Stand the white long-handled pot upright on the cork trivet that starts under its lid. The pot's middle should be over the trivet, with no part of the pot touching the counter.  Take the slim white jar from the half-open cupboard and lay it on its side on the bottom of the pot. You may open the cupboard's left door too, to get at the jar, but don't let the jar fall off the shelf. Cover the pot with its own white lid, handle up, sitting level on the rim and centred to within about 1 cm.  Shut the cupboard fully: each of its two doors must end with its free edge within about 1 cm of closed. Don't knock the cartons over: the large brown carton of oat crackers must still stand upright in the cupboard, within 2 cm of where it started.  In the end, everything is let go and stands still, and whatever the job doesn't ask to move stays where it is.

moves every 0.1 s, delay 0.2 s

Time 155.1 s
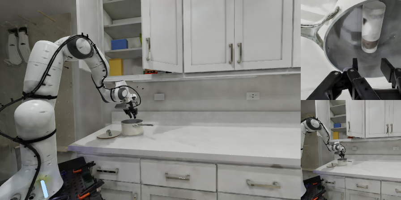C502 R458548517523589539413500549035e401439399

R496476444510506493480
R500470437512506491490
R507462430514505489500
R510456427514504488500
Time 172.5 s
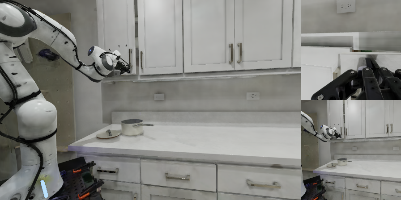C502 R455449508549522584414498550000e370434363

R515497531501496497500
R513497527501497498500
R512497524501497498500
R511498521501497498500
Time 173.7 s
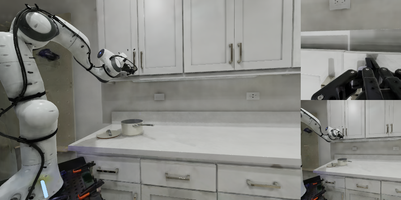C502 R460448522545522587411499546000e381432374

R506498507
R505499507
R504500505
R503500503
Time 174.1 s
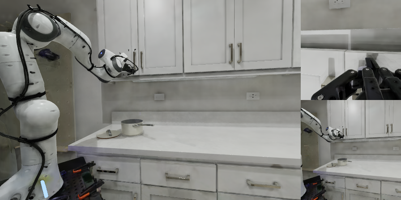C502 R461448523544521587411499546000e382432375

hold
hold
R499499498
R498499498
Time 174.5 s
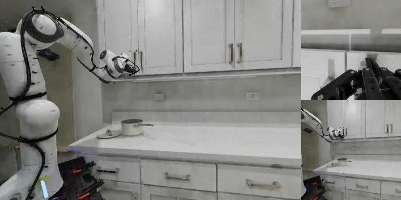C502 R462448524544520588411500545000e384432376

R498500498
R499500498
R499500498
R499500498
R499500498
R499500498
R499500498
R499501498
R499501499
R499502499
R499502499
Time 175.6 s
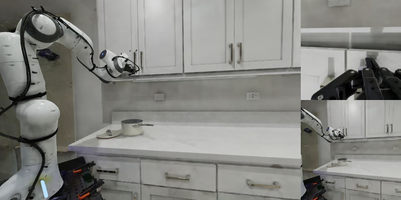C502 R462448524544520588411500545000e384432376

R499502499
R499502499
R499502499
hold
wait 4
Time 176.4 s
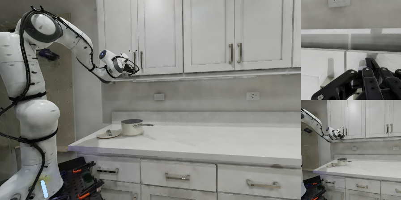C502 R462448524544520588411500545000e384432376

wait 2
R494505488498500501540
R485509476496499501540
R477513466494498502540
R478511469495498502540
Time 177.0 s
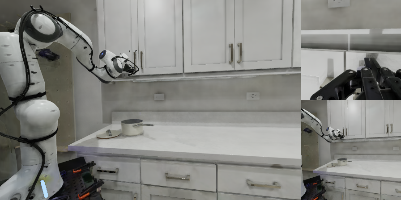C502 R461449523544521588411499545008e383432374

R475516468494497503540
R473522468492496503534
R470527467491495504524
R476522474493496503515
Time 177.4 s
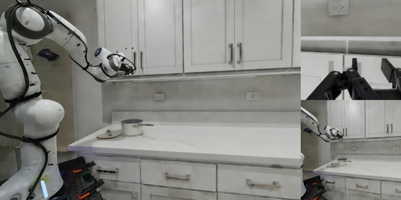C502 R456452515542526587410501543046e382433364

R476526479491494502506
R476533483488493501500
R474539486485491501500
R475543491484490500500
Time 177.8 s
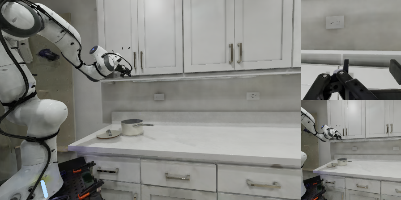C502 R449459508538535586408501540065e383435352

R476544495484489500500
R480542499485490500500
R481542502485490501500
R482543504485490501500
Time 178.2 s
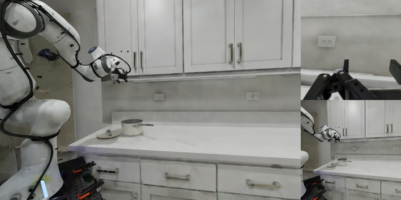C502 R441472504530549582405507531065e389438345

R483541505485490501500
R483541505485490501500
R483542506485490501500
R485540507485491501500
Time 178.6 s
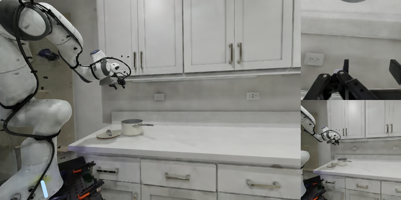C502 R435486504523562575403510521065e395439345

R485542508485491501500
R486543509484491500500
R488541510485492500500
R489541511485492500500
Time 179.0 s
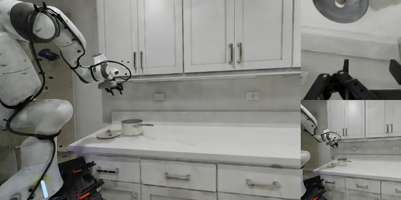C502 R428498504515574566401511510065e399439348

R490540513484492499500
R492538514484492499500e499490543
R492538515484492499500
R493539515484492498500
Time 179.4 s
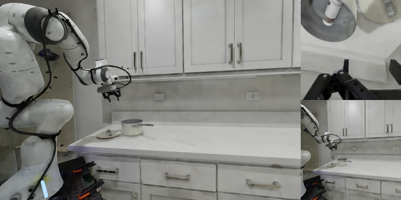C502 R421512503508584554401510498065e401437354

R494539515485492498500
R494539516484492498500
R494540516484492498500
R495538516484493497500
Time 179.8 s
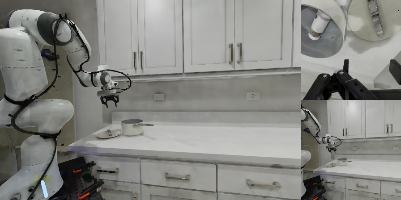C502 R415525503502591540401508487065e400435364

R495539517484493496500
R496539517484492496500
R497536517485493496500
R503525517489495495500
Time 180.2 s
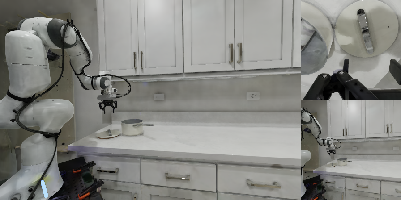C502 R409538504498597525403503477065e396434377

R505521517491496495500
R506517515492496495500
R506515513493496496500
R507513513493497496500
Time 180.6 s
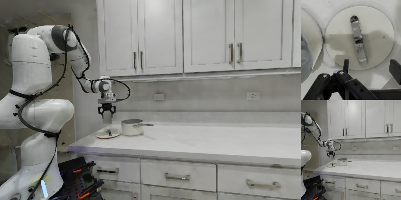C502 R405548505496599513405501470065e388434389

R507510513494498496500
R507508513495498496500
R507506513496498496500
R506506513497499496500
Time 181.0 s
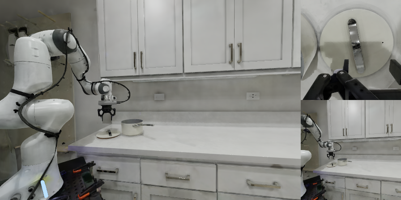C502 R404553505496600506406498467065e384435395

R505505513497499496500
R505504512497499496500
R506502512498499496500
R507500512499499496500
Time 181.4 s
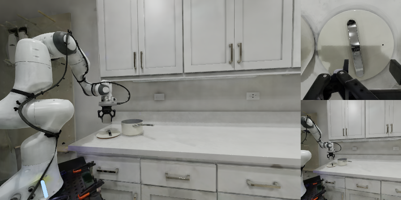C502 R403555505496600503406498465065e381436399

R508498511499500497500
R508497511500500497500
R508496511500500497500
R508496511500501497500
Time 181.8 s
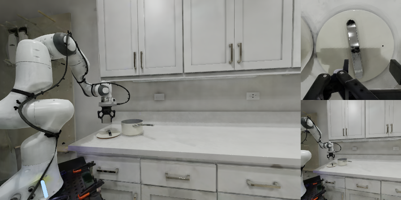C502 R403556505497600501407497464065e380437401

R508497509500501497500
R507499506
R505500503
R503500500
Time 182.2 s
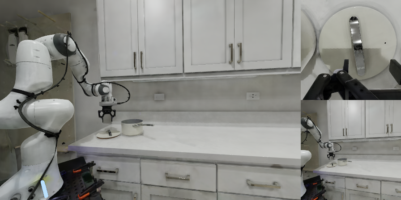C502 R404555508498600502407499464065e379437402

hold
hold
R498499499
R498499499
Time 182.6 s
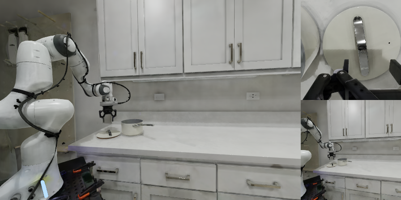C502 R405556509500600501407500464065e378438403

R498499499
R499499499
hold
hold
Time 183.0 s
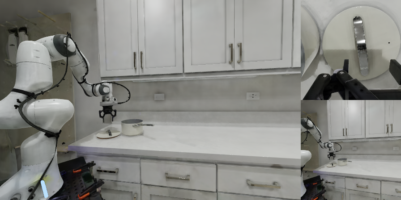C502 R405556509500600501407500464065e378438403

hold
R499499498
R499499498
R499499498
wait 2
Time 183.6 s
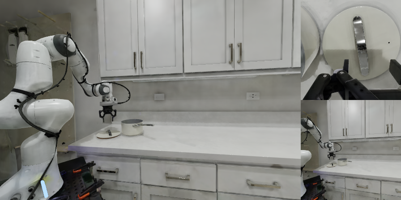C502 R405556509500600501406500465065e378438403

hold
R500501498
R500502499
hold
hold
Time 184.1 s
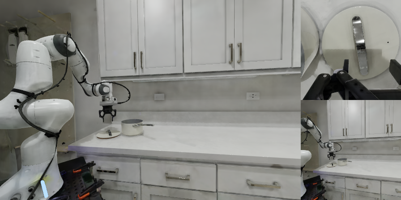C502 R405555508499600501406500465065e378438403

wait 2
R501515503501493500500
R501530506501487500500
R502535508502485500500
R503545511502488500500
R505551511502491500500
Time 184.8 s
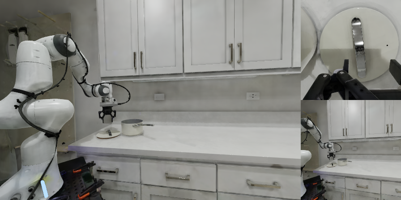C502 R404558507499600501409499460065e377438404

R505554511502492500500
R506547510502494500500
R506538510501496500500
R505524509502497500500
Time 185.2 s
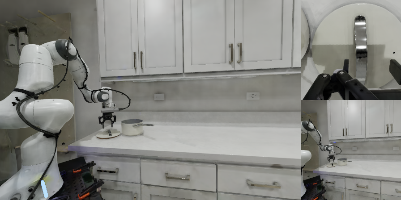C502 R403570508498600502412499452065e374442411

R504514510
R504507510502498500460
R504505510502499501460
R504505509502499501460
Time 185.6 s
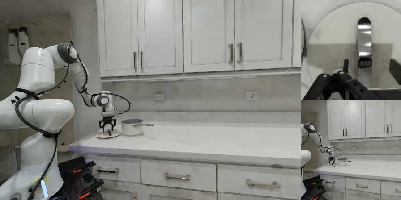C502 R404577508499600501413500451064e372444415

R504505509502499501460
R504505508502498500460
R502505506501499500468
R499504503500499500478
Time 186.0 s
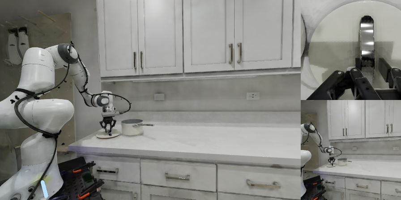C502 R405577509498600503413500450027e372445416

R499504502500500500479
R499504501500500500479
R499504501
R499504500
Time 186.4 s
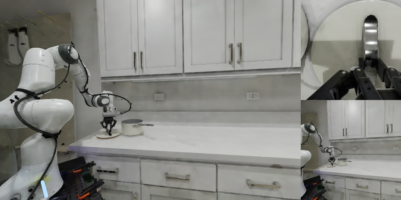C502 R405577510498600504414500450022e373445416

R499504500
R499504500
R495488487499502499490
R490472474499503499490
R492471459499508499490
R494471447500512501490
R496475441501515502490
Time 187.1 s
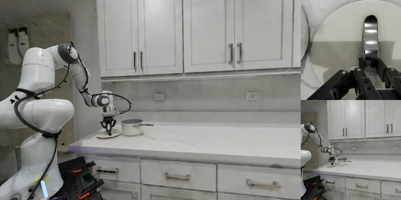C502 R405576509500600503413501450022e373444414

R502480439502517503490
R504485440502518503490
R503488443503517504490
R508491449503517504490
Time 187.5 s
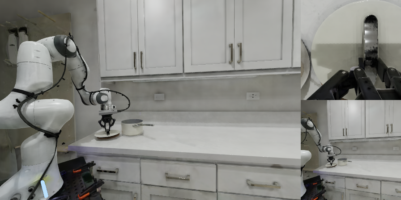C502 R408571496502600501407502463022e379438402

R514492454503518504490
R519493459503518503490
R526494465503517502490
R530496470503517502490
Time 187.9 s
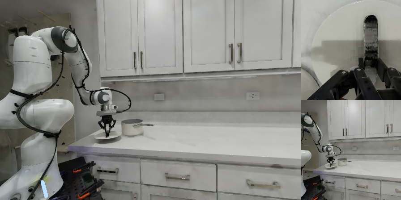C502 R414571482502600501402502479022e388434391

R532497475503516502490
R535499478503515501490
R536501481502514501490
R534502483502513500490e504500496
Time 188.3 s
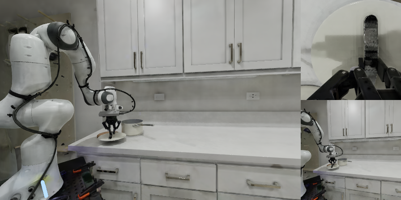C502 R426571474500600502400501495022e393434385

R524502488502510500490
R517509492501508500490
R510514496501505501490
R507517498
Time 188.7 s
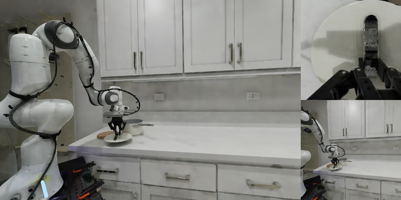C502 R437571470501600503400501507022e394434385

R508516499
R508513499
R508510500500501499490
R507507501
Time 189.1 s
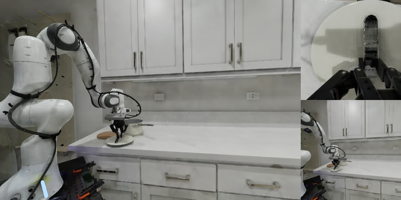C502 R440576469500600504401499511022e392435390

R506505502
R506505502
R505504502
R503502502
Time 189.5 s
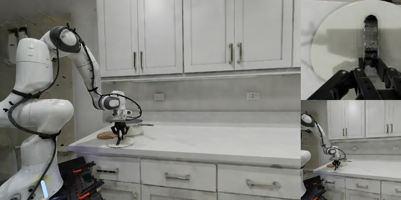C502 R442579468501600503401500512022e390436395

R502502500
R500502499
R499502498
R499502498
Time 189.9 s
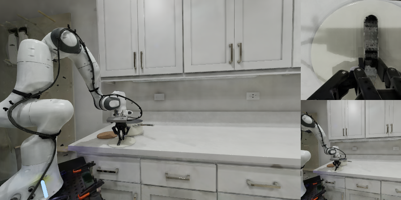C502 R443579469501600504401500512022e390436397

R499502498
R499502498
R499502498
R499502498
R499502498
R499502498499500500531
R499502498499500500531
R499502498499500500530
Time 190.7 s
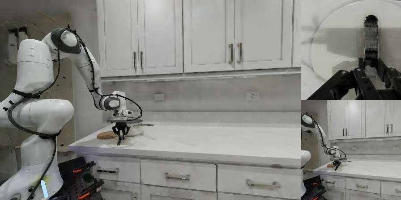C502 R443579469501600504401500512022e390436398

R499501499500500500521
R498499500501500501512
R498497501
R498497501
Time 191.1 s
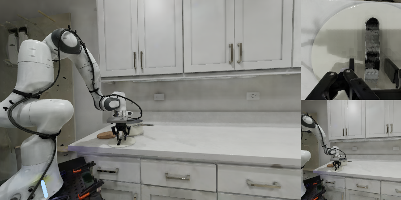C502 R443580468501600503401501512051e389437399

R498497501
R498497501
R498497501
R499497501
R499498500
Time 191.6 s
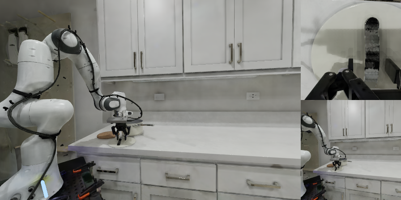C502 R443580469501600503401501512052e389437399

hold
R499476498
R499452498
R497431502500502500500
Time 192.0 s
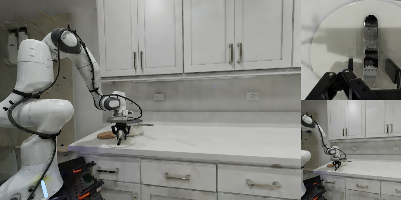C502 R443579469501600504401500511052e390436396

R494418509502505501500
R492424526505509501500
R492436541506512499500
R492459547504513497500
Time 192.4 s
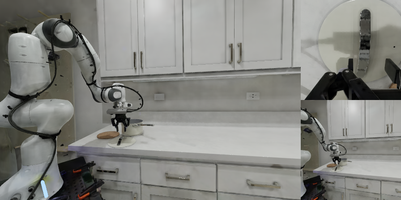C502 R442562472501600506401500511052e396434380

R493479548501513495500
R492493548500513495500
R496500539499511495500
R499502542500511495500
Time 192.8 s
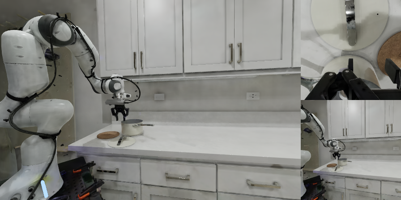C502 R438547485500599516402497520052e398434374

R500501546501512495500
R499499551502513495500
R500500544501511495500
R499501546501511494500
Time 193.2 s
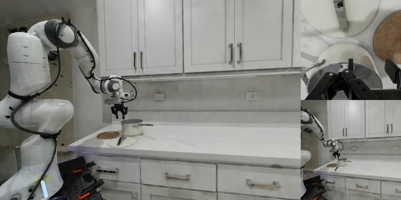C502 R435546496503598519404497528052e394434382

R498501548502512494500
R497500552503512495500
R498501545502511495500
R499502541501510495500
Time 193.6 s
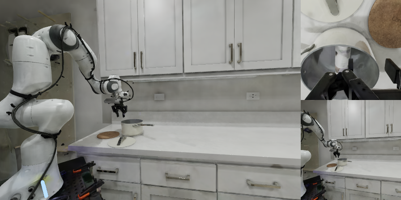C502 R433544508507597523407498536052e390435391

R499503537501509495500
R499502534501509496500
R499502531501508496500
R499503527501507497500
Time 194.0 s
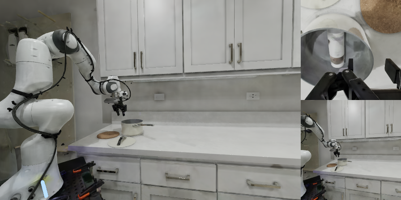C502 R432543518510596526409498542052e385436398

R499503524500506497500e492508522
R499504521500506497500e494508519
R500504519500505497500
R502504517500505497500
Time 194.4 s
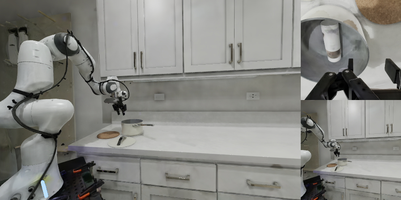C502 R430543523512595528411498546052e383438402

R503504516500505497500
R502504515499505497500
R502505512499504497500
R502506510499504497500
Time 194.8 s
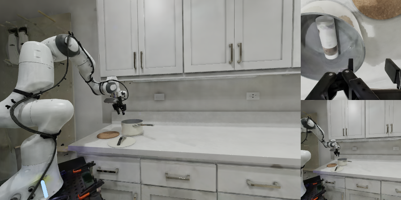C502 R430542526513595529412497548052e383438404

R502506508498503497500
R502506508498503497500
R502505508498503498500
R502505506498502498500
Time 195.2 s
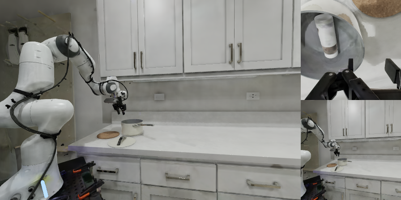C502 R430542527514595529413498549052e382439405

R503504504498502498500
R503502501
R502500499
R500498497
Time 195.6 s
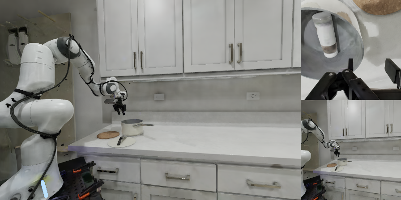C502 R430544530516595528414500551052e381440408

R499498496
R499498497
R498498497
R498498498
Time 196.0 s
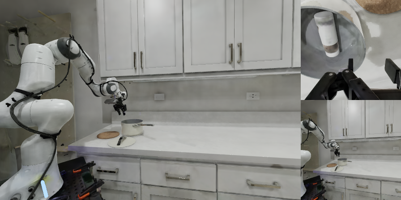C502 R431544530517595527414501551052e381440409

R498498498
R498498498
R498499498
R498500498
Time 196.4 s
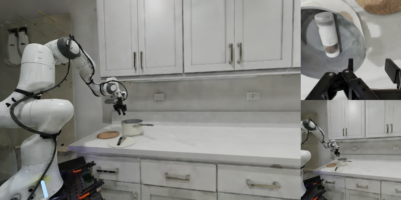C502 R431544530517595527414501551052e381440409

R498501498
R498501498
R499502498
R499502498
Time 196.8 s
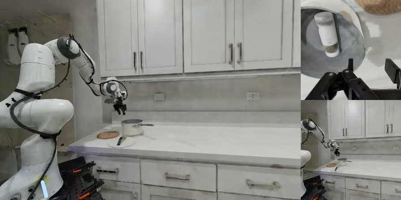C502 R431543530517595527414501551052e381440408

R499501499
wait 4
R502514505
R505529509
R508541513
